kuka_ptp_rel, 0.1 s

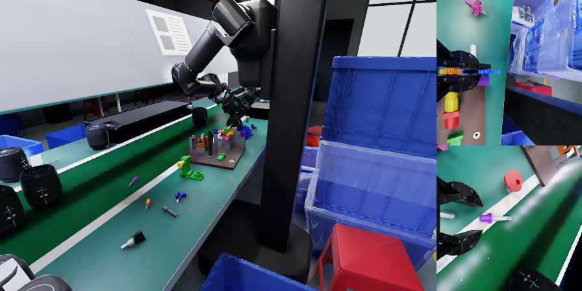R joints 20 -66 28 -76 -31 -15 29, 259 -413 39, 38 48 -79, 77 -63 -1, 50. L joints 131 176 81 -90 -13 3 -76, 83 -147 140, -53 -7 -84, -10 99 -2, 8. Camera -341 1039 533, 40 -83 -38, -90 -43 0

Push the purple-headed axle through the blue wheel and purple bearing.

R: PTP_REL {A1 -1.12, A2 1.10, A3 0.49, A4 0.75, A5 0.66, A6 0.28, A7 0.24}
R: GRIP(50.5)
L: GRIP(0.0)
